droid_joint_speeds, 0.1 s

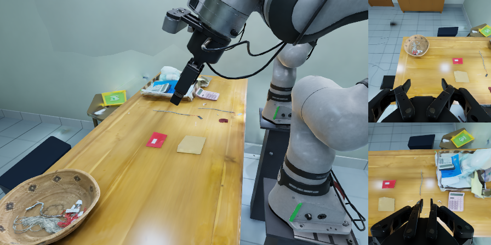R joints 4 -31 -6 -156 -4 144 1, 441 -320 290, 32 0 -95, -2 -100 0, 25. L joints 9 -64 4 -164 -2 127 10, 345 365 386, 46 0 -89, 2 -100 1, 89. Camera 203 850 603, 22 -84 -50, -97 -25 0

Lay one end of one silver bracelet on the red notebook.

[0.08, 1.05, 0.06, 0.73, 0.14, 0.01, 0.06, 0.71, 0.00, 0.00, 0.00, 0.00, 0.00, 0.00, 0.00, 0.00]
